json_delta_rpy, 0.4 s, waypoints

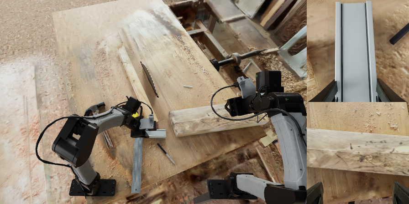R 280 -289 276, 49 13 -86, 26 -97 0, 76. L 257 76 33, -3 -55 -83, -100 1 3, 40. Camera -106 39 908, 53 1 -85, 1 -100 0

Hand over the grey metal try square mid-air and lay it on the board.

{"right": {"position": {"x": -3.9, "y": 54.1, "z": -16.0}, "rotation": {"roll": 1.0, "pitch": -3.5, "yaw": 13.6}}, "left": {"position": {"x": 15.6, "y": -12.8, "z": 53.4}, "rotation": {"roll": -4.0, "pitch": -3.0, "yaw": -2.6}, "grip": 0.00}}
